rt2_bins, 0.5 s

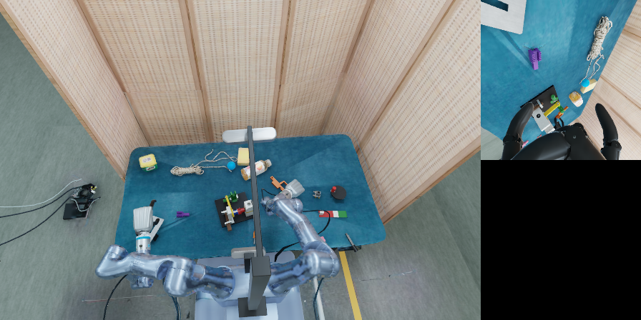R 502 -251 17, 57 41 -71, 59 -81 1, 64, tips -38 90 124, -52 139 137, -52 87 95, -55 85 65, -70 83 53. L 332 410 208, 54 -48 -69, 81 8 58, 77, tips 28 87 132, 44 147 141, 38 76 82, 48 74 63, 62 70 51. Camera -181 36 1406, 54 -2 -84, -6 -100 -1

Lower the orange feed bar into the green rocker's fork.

0 129 128 127 128 128 128 74 128 128 128 128 128 128 128 128 128 128 128 128 128 128 128 128 128 128 128 128 128 43 128 128 128 128 128 128 128 128 128 128 128 128 128 128 128
